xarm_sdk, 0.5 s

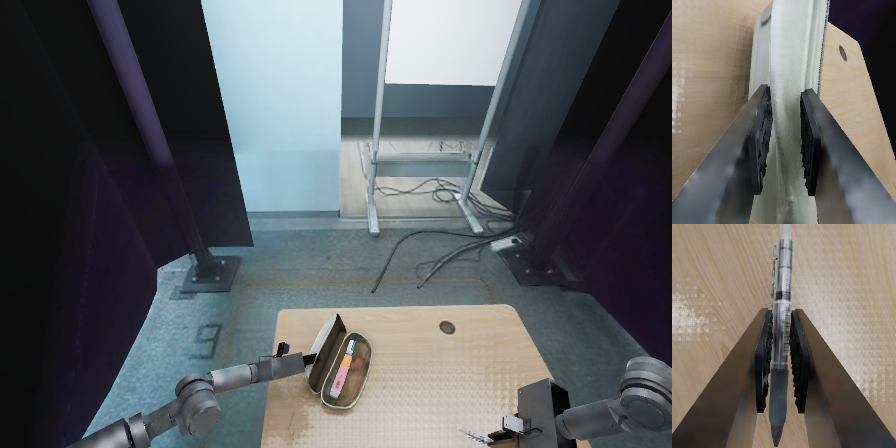R 291 -348 108, 14 35 -93, 93 -38 0, 9. L 493 56 83, 46 -75 -49, -26 -63 73, 13. Base. Camera 58 1 906, 77 -1 -63, -1 -100 0
right.set_servo_cartesian([291.4, -348.4, 108.4, -180.0, -22.3, 67.9])
right.set_gripper_position(84)
left.set_servo_cartesian([492.5, 55.7, 83.3, 123.7, -29.0, 13.6])
left.set_gripper_position(119)
base.move(0.0, 0.0, 0.0)

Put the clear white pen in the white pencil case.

right.set_servo_cartesian([302.6, -348.4, 116.3, -180.8, -22.3, 66.3])
right.set_gripper_position(43)
left.set_servo_cartesian([492.4, 55.7, 83.1, 123.7, -28.9, 13.6])
left.set_gripper_position(78)
